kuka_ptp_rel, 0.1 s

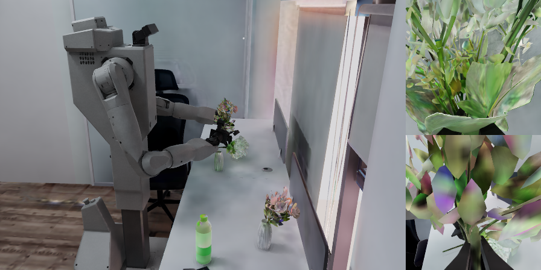R joints -22 -17 58 87 -40 4 23, 497 237 280, 27 96 9, 95 -24 -20, 9. L joints -1 41 -1 -76 -3 43 49, 531 515 63, 33 -17 -93, -45 -90 1, 9. Camera 571 -1757 980, -9 93 -34, 100 10 0

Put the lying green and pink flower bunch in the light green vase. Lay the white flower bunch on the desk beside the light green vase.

R: PTP_REL {A1 -0.44, A2 1.23, A3 0.48, A4 -1.64, A5 0.28, A6 1.57, A7 1.18}
R: GRIP(0.0)
L: PTP_REL {A1 0.62, A2 -0.20, A3 -0.70, A4 1.14, A5 -0.46, A6 0.17, A7 0.09}
L: GRIP(0.0)
